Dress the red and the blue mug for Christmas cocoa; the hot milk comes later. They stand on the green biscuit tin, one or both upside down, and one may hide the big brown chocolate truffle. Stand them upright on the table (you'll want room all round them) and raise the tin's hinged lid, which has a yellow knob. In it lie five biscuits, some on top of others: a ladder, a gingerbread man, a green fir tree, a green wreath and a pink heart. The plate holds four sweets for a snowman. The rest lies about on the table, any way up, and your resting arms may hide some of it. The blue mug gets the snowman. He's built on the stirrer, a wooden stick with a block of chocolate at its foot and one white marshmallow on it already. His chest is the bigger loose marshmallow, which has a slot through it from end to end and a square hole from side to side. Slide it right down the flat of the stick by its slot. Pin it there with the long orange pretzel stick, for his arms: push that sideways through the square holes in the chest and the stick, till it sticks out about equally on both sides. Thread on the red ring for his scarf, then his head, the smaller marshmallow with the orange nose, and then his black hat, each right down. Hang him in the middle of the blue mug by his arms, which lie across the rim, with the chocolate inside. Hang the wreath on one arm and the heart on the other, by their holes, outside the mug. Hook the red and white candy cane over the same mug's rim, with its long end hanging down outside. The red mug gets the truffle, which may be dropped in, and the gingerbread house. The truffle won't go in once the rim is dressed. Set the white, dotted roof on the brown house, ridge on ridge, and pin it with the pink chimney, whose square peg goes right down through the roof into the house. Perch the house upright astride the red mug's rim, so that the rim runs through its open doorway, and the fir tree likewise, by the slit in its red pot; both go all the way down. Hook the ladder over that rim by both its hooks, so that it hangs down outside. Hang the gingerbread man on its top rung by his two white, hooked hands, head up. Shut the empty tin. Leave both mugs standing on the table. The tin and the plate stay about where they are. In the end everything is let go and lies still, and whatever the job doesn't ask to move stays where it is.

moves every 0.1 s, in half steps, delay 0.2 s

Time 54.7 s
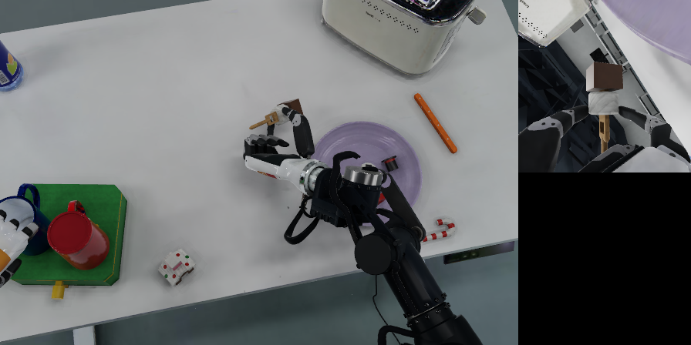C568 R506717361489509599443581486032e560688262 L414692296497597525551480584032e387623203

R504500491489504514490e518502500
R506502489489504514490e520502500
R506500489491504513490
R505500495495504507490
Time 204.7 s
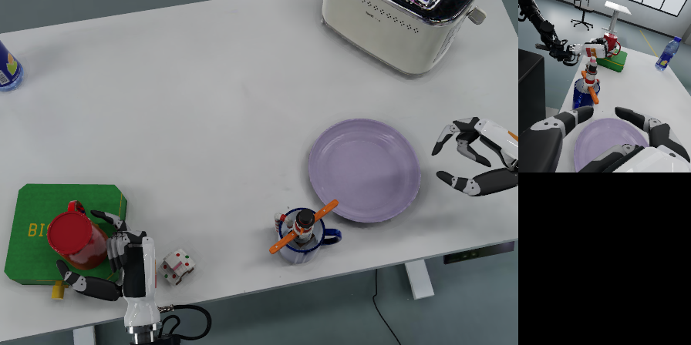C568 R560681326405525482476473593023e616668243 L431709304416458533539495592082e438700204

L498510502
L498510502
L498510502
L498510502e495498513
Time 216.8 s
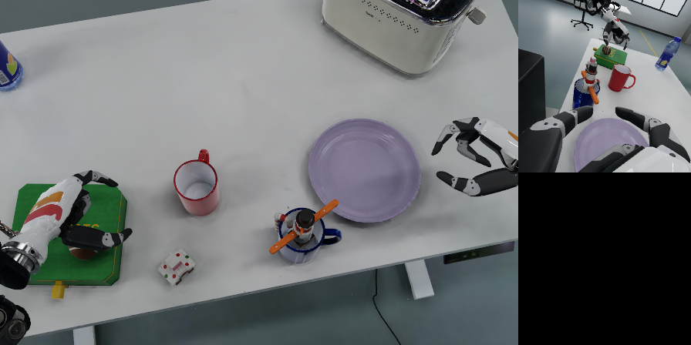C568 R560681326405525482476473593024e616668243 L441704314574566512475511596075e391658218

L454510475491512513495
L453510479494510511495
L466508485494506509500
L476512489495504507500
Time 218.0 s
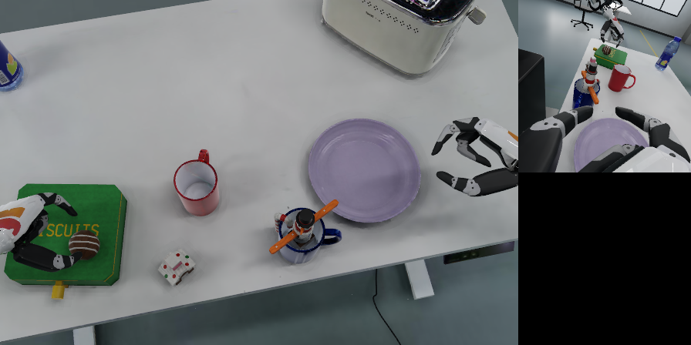C568 R560681326405525482476473593024e616668243 L425709307564577497484516597065e388650214

L498506498
L500504498
L502502498
L502502498
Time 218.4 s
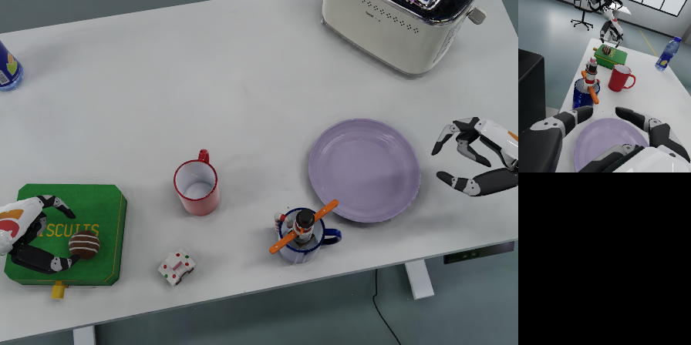C568 R560681326405525482476473593024e616668243 L424710306563577496486517598065e388650214

L502502498
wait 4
L507514497
L511526496
L511528496
L509522498
L506518499
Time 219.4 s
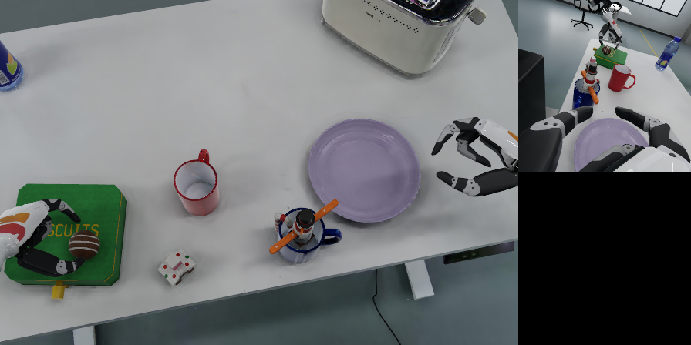C568 R560681326405525482476473593024e616668243 L425713305563577495486517598065e389652215

L504512499
L502510500500500502492
L502510500500500502492
L504510501
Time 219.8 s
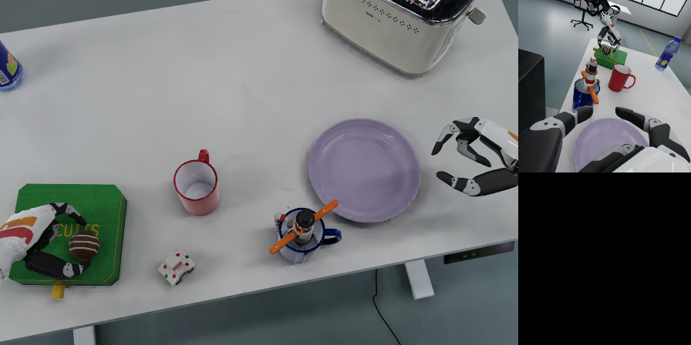C568 R560681326405525482476473593024e616668243 L426716305563577495486517598063e389653215

L504510501
L502510498
L500506500500500500491
L498504500500500500491
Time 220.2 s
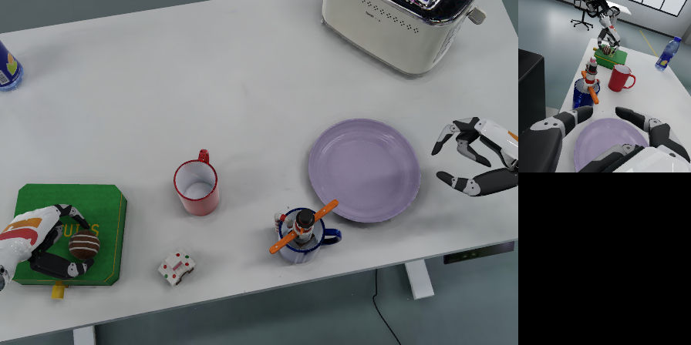C568 R560681326405525482476473593024e616668243 L427718305563578495486517598057e390654216

L498502500500500500460
L500502500500500500460
L500500500500500500460
L500500500500500500460
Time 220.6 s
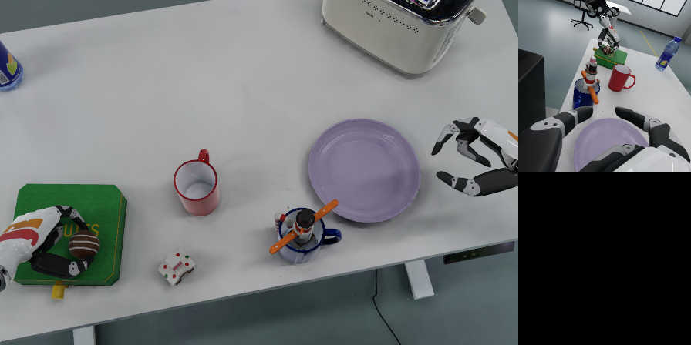C568 R560681326405525482476473593024e616668243 L427719305563578495486517598046e390655216

L500500500500500500460
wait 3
L500474500
L500448500
L519442518503500496490
L539454530504498491490
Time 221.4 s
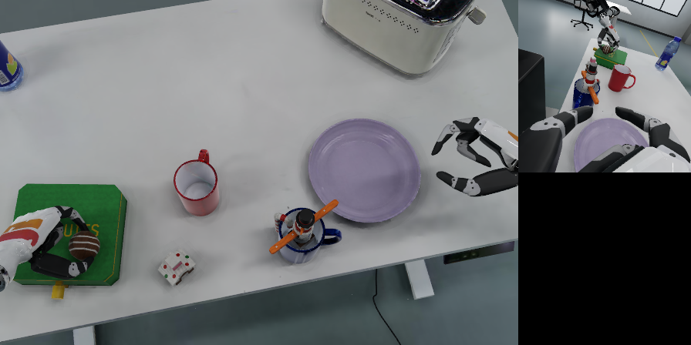C568 R560681326405525482476473593024e616668243 L428716305563577494487518597046e390654216

L549462532504500489490
L557472533504502489490
L562480539503502486490
L567482542503500484490
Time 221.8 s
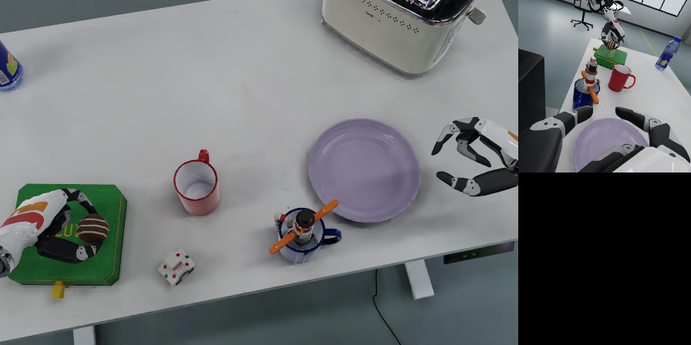C568 R560681326405525482476473593024e616668243 L434708309567574496487517598046e390653218

L547486530504500491490
L547486530504500489490
L554486535503500486490
L568482540503500484490
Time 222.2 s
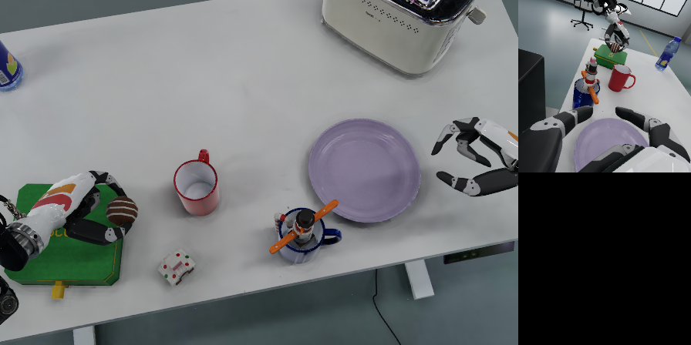C568 R560681326405525482476473593024e616668243 L445706316573568497488517598046e393658225

L549486530504500491490e526528525
L547486530504500491490e528528526
L552494528500500488490
L555488529503502486490
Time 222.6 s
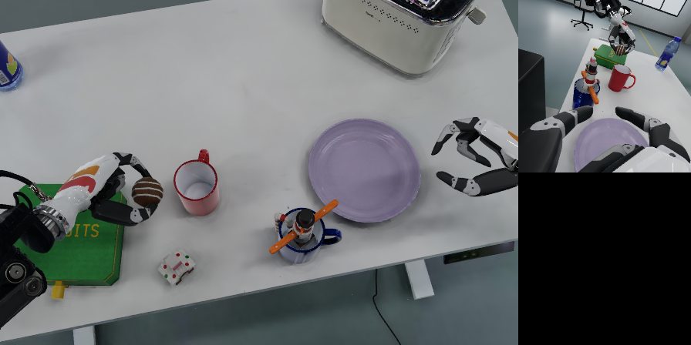C568 R560681326405525482476473593024e616668243 L455703322578563499489515598046e398662231

L546486527504500489490
L531488518502500492490
L524496515
L519502516501500496490
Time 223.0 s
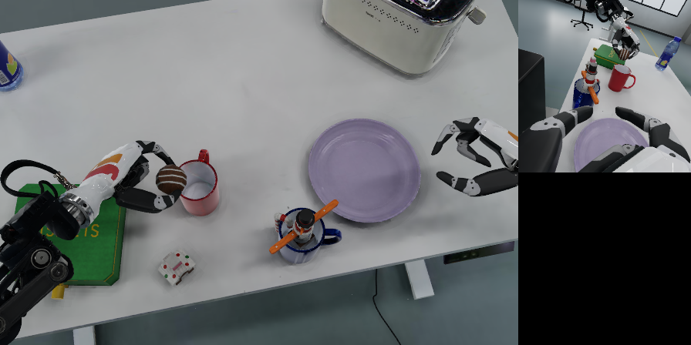C568 R560681326405525482476473593024e616668243 L464702327582557499491515598046e403666235

L520504514503500494490
L517504509
L513504507
L511502506500500498490
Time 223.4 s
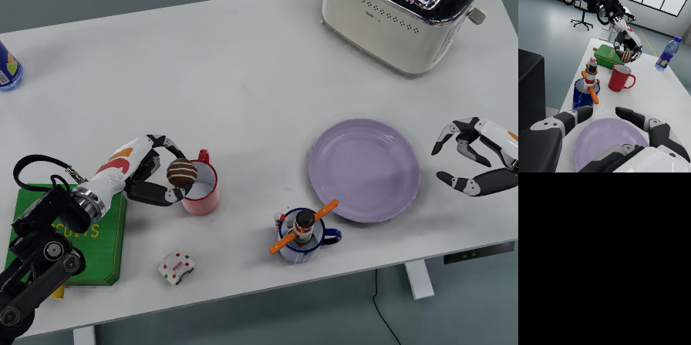C568 R560681326405525482476473593025e616668243 L467703330584554499491515599046e406667238

L511500506
L511500508501500496490
L511502508
L507500505
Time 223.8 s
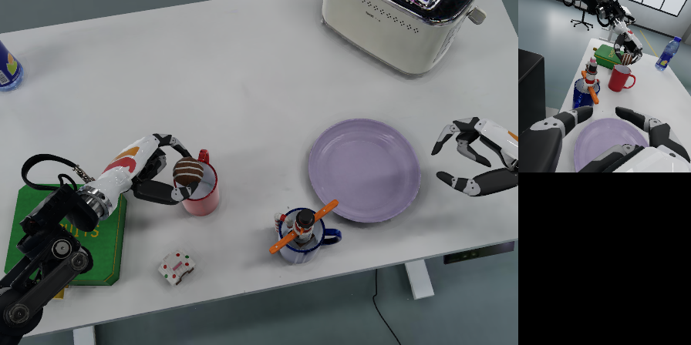C568 R560681326405525482476473593025e616668243 L470704331585553499491515599046e407668239

L504498503
hold
hold
hold
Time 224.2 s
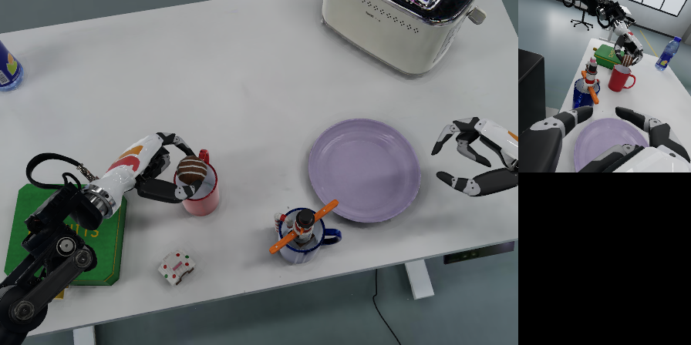C568 R560681326405525482476473593025e616668243 L471704332585552499492515599046e409669240

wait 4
L500508500
L502516498
L502520498
L500512498
L500510498
L500510498
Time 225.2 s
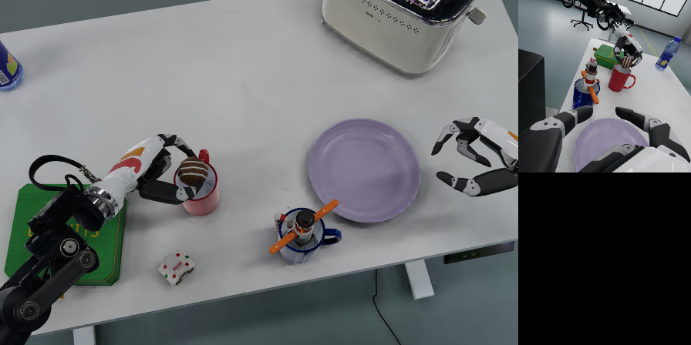C568 R560681326405525482476473593025e616668243 L471706332585552500492514599046e409670240

L500514498
L500514498
L500514498
L500508498
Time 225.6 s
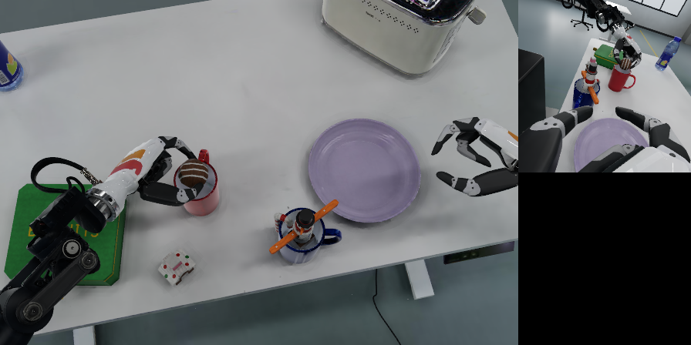C568 R560681326405525482476473593025e616668243 L471708332585552500492514599046e410670240

L500504500
hold
L500502498500500500519
L500502498500500500519
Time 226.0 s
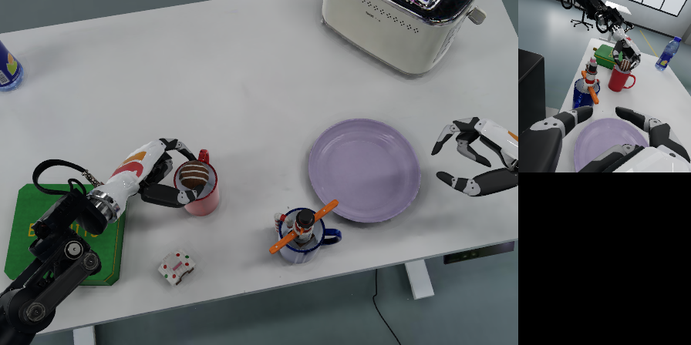C568 R560681326405525482476473593025e616668243 L471709332585552500492515599046e410671240

L500502498500500500516
L500500500500500500505
hold
hold
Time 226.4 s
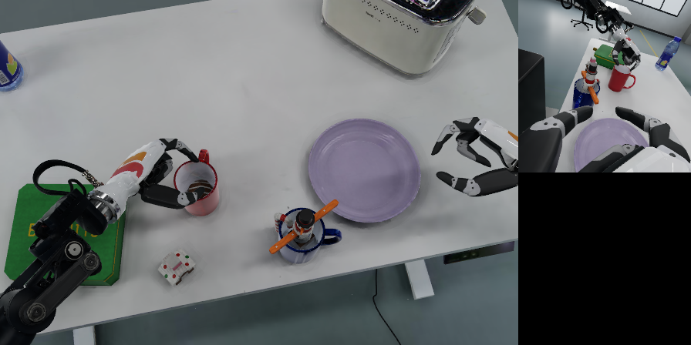C568 R560681326405525482476473593025e616668243 L471710331585552500491514599053e410671240

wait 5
L492488500500500500508
L484474499500500500508
L467450492501502504506
L457438479500506510500
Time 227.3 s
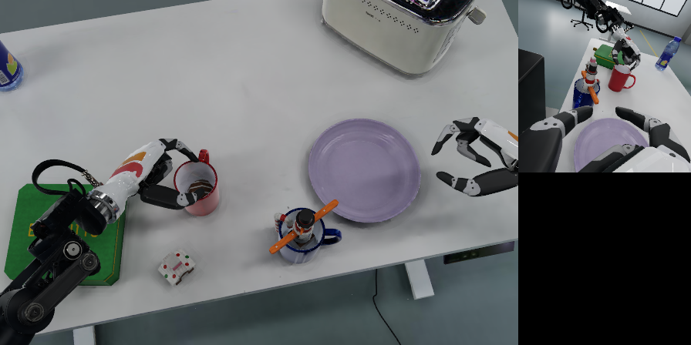C568 R560681326405525482476473593025e616668243 L470708331585552499492515599056e409670239

L457452459502514521500
L464476442504518529500
L477492459504512521500
L477494459502512521500
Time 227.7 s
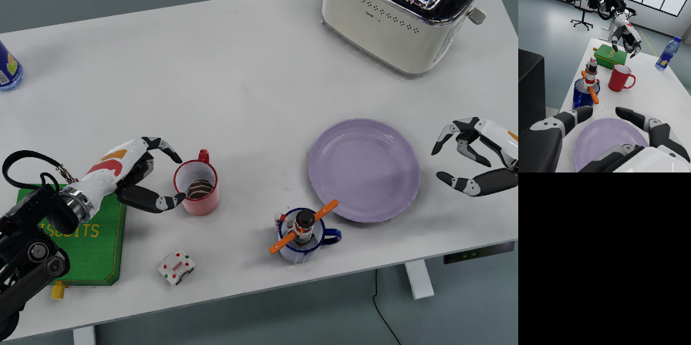C568 R560681326405525482476473593025e616668243 L464699325580560493498514599057e402663236

L476496444503518527500
L471496439504522531500
L468500443504522533500
L469500449504522531500
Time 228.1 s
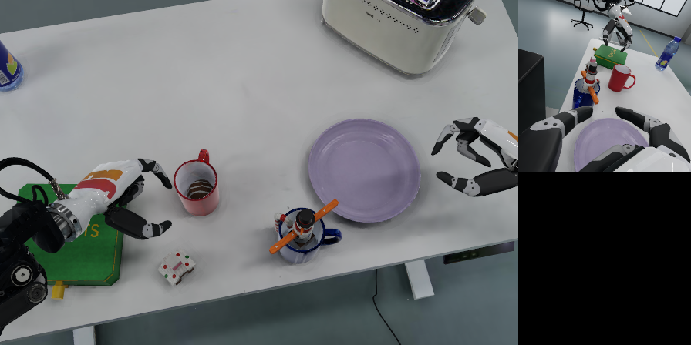C568 R560681326405525482476473593025e616668243 L461699314567573485508512599057e396657231

L471500451504520531500
L470504453504520531500e486480479
L472506458504522531500e489482482
L483506474500512518500
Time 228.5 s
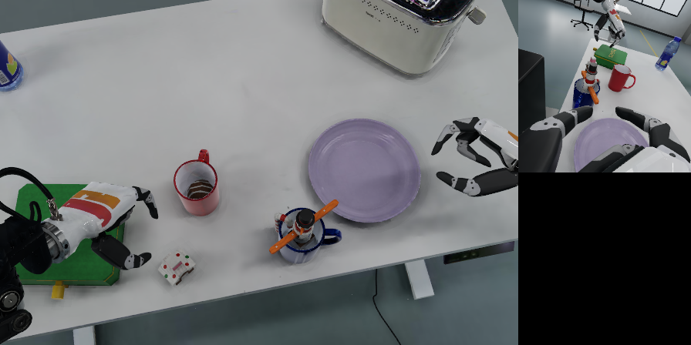C568 R560681326405525482476473593025e616668243 L455699303545587478521513597057e392651227

L484504478501510516500
L482506476502512519500
L485506475502514519500
L489502486500508510500
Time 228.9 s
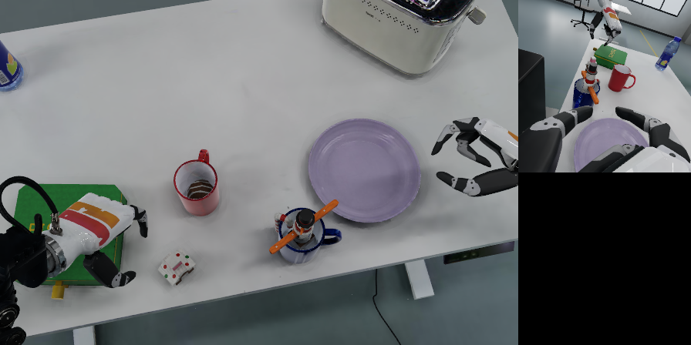C568 R560681326405525482476473593025e616668243 L451701297529593476529516594057e391648224

L490502490500506508500
L490504490502506511500
L492504488502508511500
L492502490500506508500
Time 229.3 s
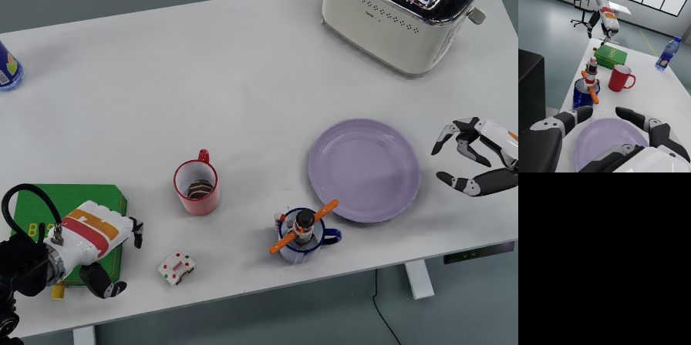C568 R560681326405525482476473593025e616668243 L449702294519595475534518592057e390646223

L492502490501504506500
L493502493500504508500
L494502491500506508500
L495502495501504506500
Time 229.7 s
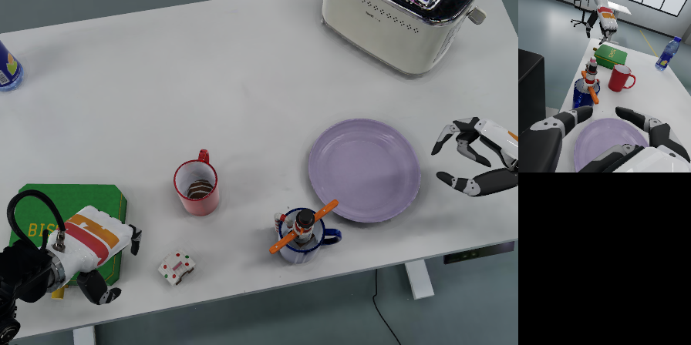C568 R560681326405525482476473593025e616668243 L448703292512596475536520591057e389645222

L496500497
hold
hold
hold
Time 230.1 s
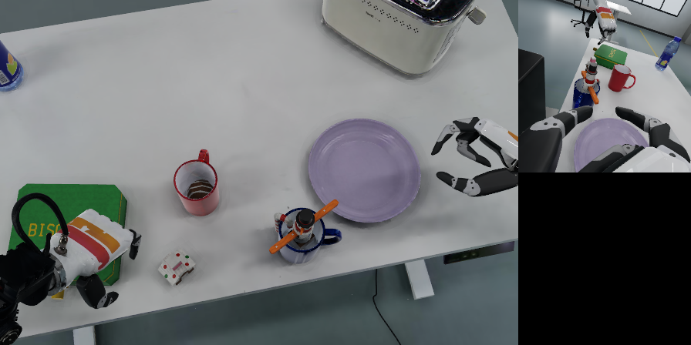C568 R560681326405525482476473593025e616668243 L447703291508596474538521590058e389645222

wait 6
L489508486502510513500
L477516471503520525500
L474518466502522529500
L474516468502522531500
L473518470502522531500
L475520473502522529500
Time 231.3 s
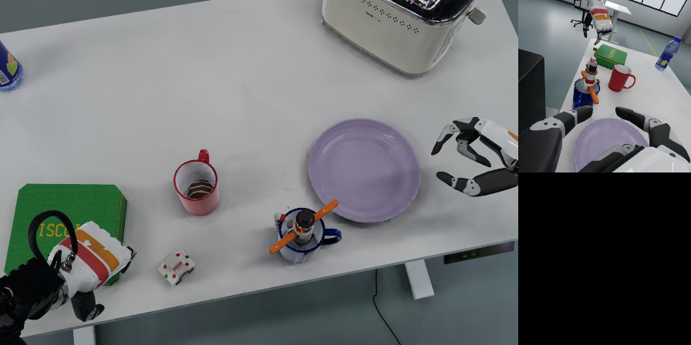C568 R560681326405525482476473593025e616668243 L442707286488596477545526585058e389643221

L474522475502522529500
L474522475502524531500
L474524479502524529500
L473526481502522529500
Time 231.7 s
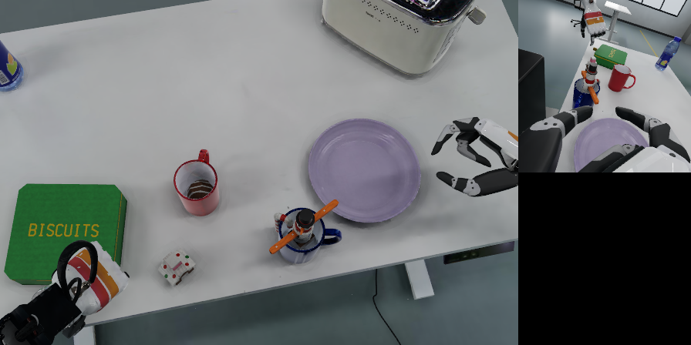C568 R560681326405525482476473593025e616668243 L436711280463591483551536578058e389641221

L471530484502522529500
L474532489502522529500e508488524
L473536495501522529500e510488533
L473528513506524530500
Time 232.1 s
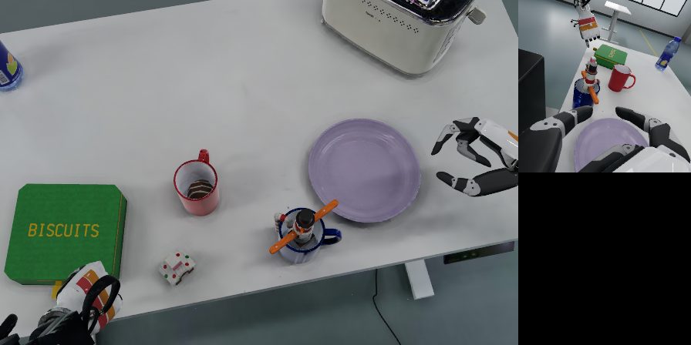C568 R560681326405525482476473593025e616668243 L429718275441580491553547570058e389641222

L466534516504524529500
L460540515502522529500
L457522530503514517500
L461498554505508507500
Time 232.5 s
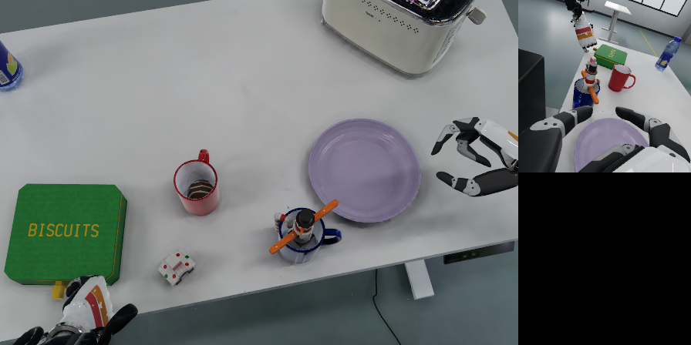C568 R560681326405525482476473593025e616668243 L421726275424565503553558562058e391639228

L465494544504502503489
L474496530502500500489
L487486512502500500495e506470509
L495472507e507462507
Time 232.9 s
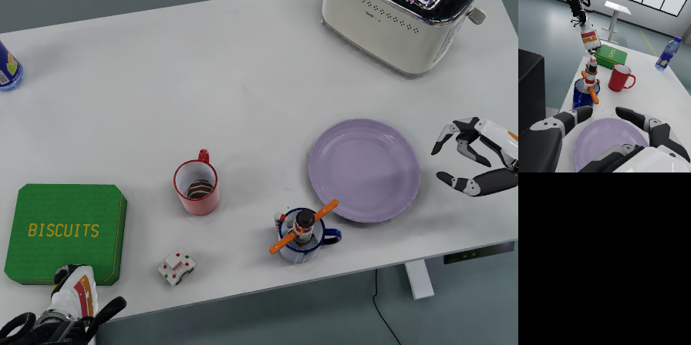C568 R560681326405525482476473593025e616668243 L413728282421561508552560560056e393634232

L506436524510502500500
L504418523515502499500
L499412528515500499500
L497412536514498501500e504446478
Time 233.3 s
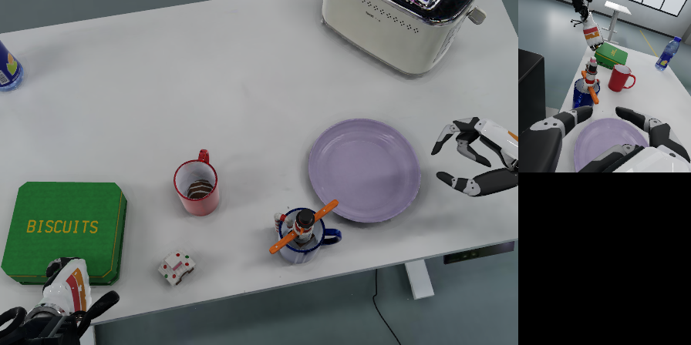C568 R560681326405525482476473593025e616668243 L412720284421561510553558562053e394628232

L497416546514498501500e510446490
L503414560518502500500
L501422565516502499500
L499432567514500501500
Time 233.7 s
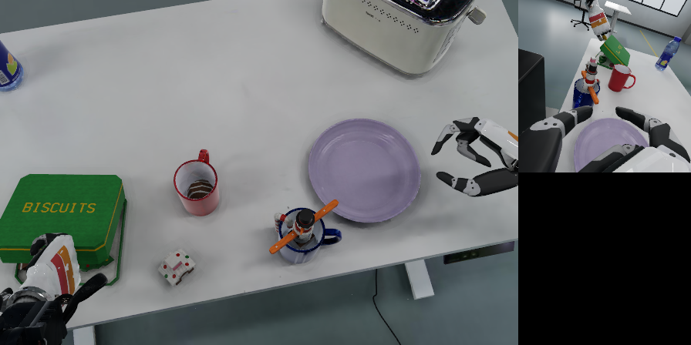C568 R560681326405525482476473593025e616668243 L412705291421560515552553567053e394619228

L500442573514500501500e524468523
L501450578514500501500e528470532
L506452585514502501500
L505466576512502500500
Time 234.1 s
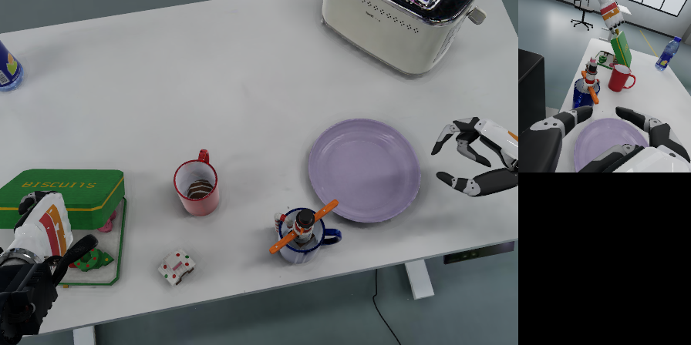C568 R560681326405525482476473593025e616668243 L412693304421558520552546572053e396614230

L504482554508500502500
L504490552506500499500
L504494554506502499500e528492534
L503496549506502499500e530490534
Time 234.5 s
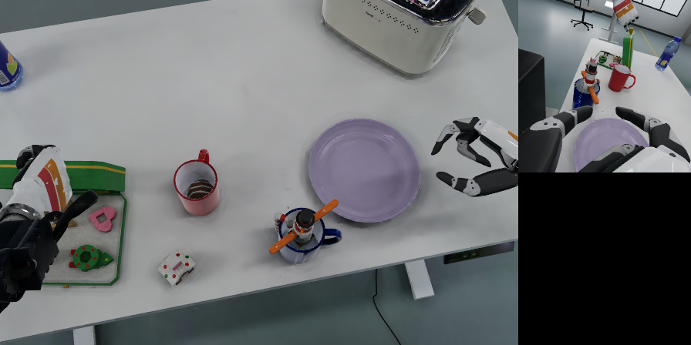C568 R560681326405525482476473593025e616668243 L412686317421556525552540575053e401612236

L507492538506502501500
L506496532
L503504525502500500500
L504504523504500501500
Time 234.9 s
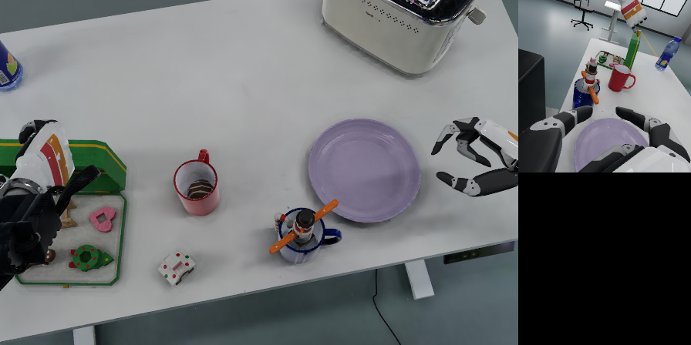C568 R560681326405525482476473593025e616668243 L412685326421555527552537576053e405611241

L504504519
L503504515e518494514
L504504513500500498500e518490512
L507496516
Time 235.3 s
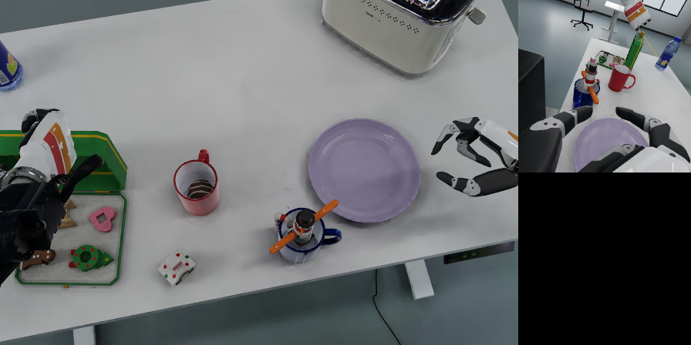C568 R560681326405525482476473593025e616668243 L412686330421554528552536577053e407612243

L505496515504502501500
L502502513
L500504510
L501502504
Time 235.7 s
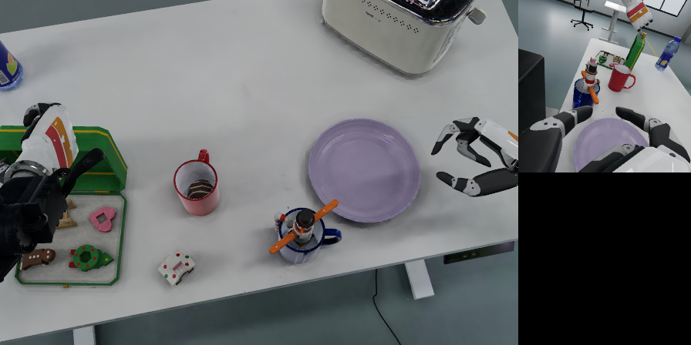C568 R560681326405525482476473593025e616668243 L412685333421554529552535578053e409611245

hold
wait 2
L504486489
L505468476
L506460471500496490500
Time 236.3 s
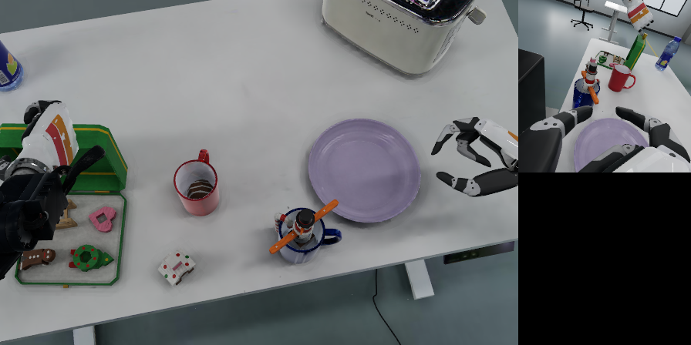C568 R560681326405525482476473593025e616668243 L413685333421554529552535578053e409611245

L506460469498492481500
L505490473496488471500
L505518476495486464500
L501540476493484464500
